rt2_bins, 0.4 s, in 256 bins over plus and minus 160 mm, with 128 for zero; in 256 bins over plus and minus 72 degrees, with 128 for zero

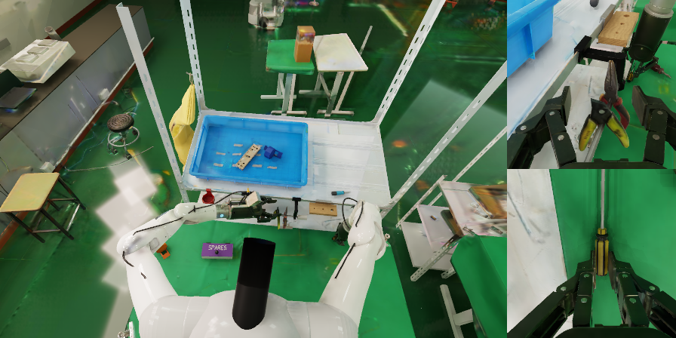R 504 -443 16, 20 -2 -98, -98 10 -20, 13. L 511 -108 276, 30 -90 -31, -95 -30 -5, 65. Camera -117 1 1281, 65 1 -76, 4 -100 3

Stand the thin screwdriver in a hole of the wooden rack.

0 128 129 128 128 128 128 255 128 128 128 128 128 128 79
